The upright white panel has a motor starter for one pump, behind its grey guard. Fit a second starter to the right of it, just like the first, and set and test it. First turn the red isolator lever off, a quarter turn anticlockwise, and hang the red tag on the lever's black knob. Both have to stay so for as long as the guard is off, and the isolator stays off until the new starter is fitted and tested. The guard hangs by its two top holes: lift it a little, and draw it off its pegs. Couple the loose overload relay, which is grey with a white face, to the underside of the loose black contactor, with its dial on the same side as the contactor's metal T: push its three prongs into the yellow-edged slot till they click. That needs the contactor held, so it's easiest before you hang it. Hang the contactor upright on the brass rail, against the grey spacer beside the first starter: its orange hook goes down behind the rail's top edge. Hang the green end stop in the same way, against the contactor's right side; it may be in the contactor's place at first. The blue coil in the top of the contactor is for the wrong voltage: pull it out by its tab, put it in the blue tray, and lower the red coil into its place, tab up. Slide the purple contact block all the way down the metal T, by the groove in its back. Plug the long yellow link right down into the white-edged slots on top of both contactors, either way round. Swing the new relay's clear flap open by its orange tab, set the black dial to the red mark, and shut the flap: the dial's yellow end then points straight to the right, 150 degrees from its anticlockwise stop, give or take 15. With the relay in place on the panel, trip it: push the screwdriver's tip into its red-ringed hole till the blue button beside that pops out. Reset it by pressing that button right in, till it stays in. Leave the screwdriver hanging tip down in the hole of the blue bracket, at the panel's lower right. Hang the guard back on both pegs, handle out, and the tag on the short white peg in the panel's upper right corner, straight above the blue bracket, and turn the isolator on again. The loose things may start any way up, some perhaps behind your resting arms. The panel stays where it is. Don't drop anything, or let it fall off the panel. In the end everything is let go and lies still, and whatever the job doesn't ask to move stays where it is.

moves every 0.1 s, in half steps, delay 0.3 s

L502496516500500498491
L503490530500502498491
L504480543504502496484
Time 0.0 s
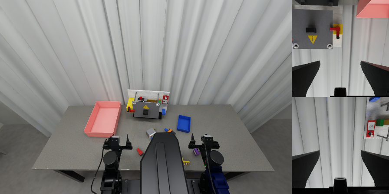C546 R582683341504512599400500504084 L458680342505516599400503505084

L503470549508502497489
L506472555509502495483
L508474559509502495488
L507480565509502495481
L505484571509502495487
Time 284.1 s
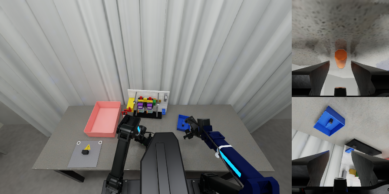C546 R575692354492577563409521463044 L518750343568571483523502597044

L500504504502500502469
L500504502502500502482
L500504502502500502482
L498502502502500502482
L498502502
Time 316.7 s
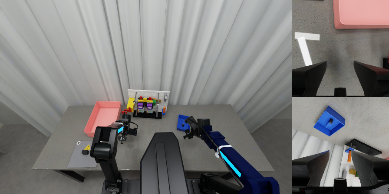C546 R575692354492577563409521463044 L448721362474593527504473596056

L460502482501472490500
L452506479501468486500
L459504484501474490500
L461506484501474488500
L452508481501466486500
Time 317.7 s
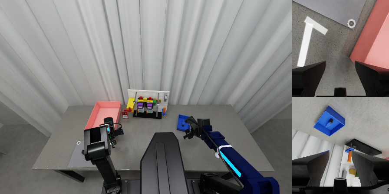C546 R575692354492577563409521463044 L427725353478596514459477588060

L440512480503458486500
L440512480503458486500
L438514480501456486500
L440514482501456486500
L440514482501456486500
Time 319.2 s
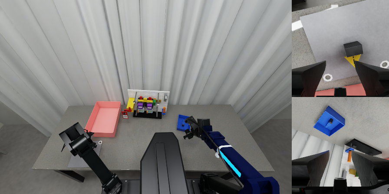C546 R575692354492577563409521463044 L385737338496600498401496516060

L484502498502486496500
L488500499502488496500
L490500501502490496500
L490500501502490496500
L488500501502488496500
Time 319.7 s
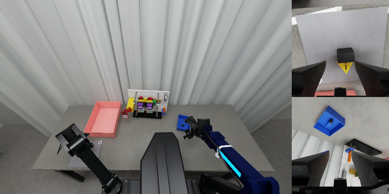C546 R575692354492577563409521463045 L381738337498600498400498506060

L492500501502490496500
L496500504502494496500
L502498504
L504496504
L502494504
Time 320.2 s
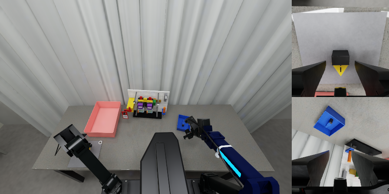C546 R575692354492577563409521463045 L378739336500600498400500499060

L502496504
L502496504
L502496504
L500496502
L500496502
hold
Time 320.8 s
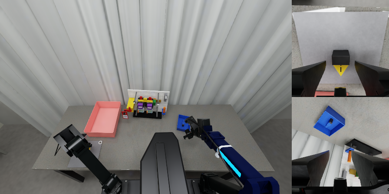C546 R575692354492577563409521463045 L379739337501600498400501499060

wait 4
L498516500
L498530500
L498532500
L500530500
L500526500
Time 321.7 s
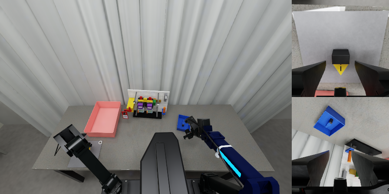C546 R575692354492577563409521463045 L378741337501600499400501499060

L500526500
L500524500
L500520500
L500518500
L502520500
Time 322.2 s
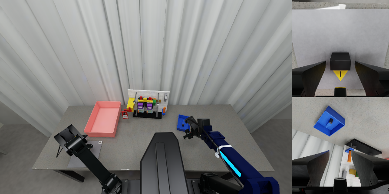C546 R575692354492577563409521463045 L378746337501600499400501499060

L502518498
L502514498498500500460
L502508500498500500460
L500508500498500500460
L500506500498502500461
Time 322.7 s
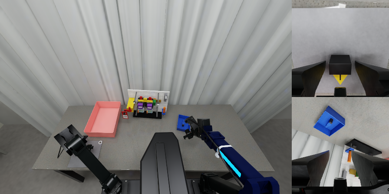C546 R575692354492577563409521463045 L378748337501600499400501499044

L502506498498502500461
L502506498498502500461
L502506498
L502506498
L500504498
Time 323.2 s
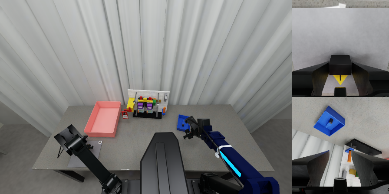C546 R575692354492577563409521463045 L378748337501600498400501499040

L500504498
L500504498
L500504498
L500504498
L502504498
L502504498
L502504498
L502504498
L500504498
L500504498
L502482498
L502462498
L525440494505504511490
L539420494512506519490
L552418501519510528490
L559424508525510535490
L569426513531510535490
L568424519537510534490
L559430528537508530490
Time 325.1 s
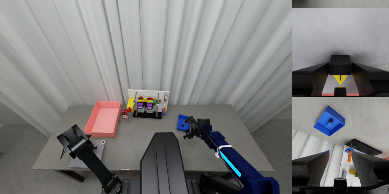C546 R575692354492577563409521463045 L393734334487599507401486506040

L551438531536506526490
L543446531532504521490
L543448531532502517490
L547446535535502516490
L546448537535504514490
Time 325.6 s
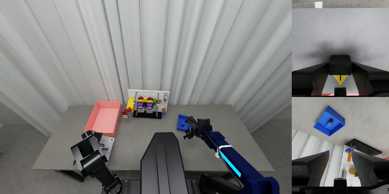C546 R575692354492577563409521463045 L410723337472591530406468509040

L548448539537504512490
L550448541539502510490
L550446543539502508490
L552446545540502506490
L553446548542502504490
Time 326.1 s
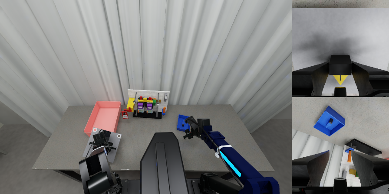C546 R575692354492577563409521463045 L423717341469582547408461508040

L551448547542502502490
L553446552542502500490
L555446554542502498490
L555446552543500496490
L555448552543502492490
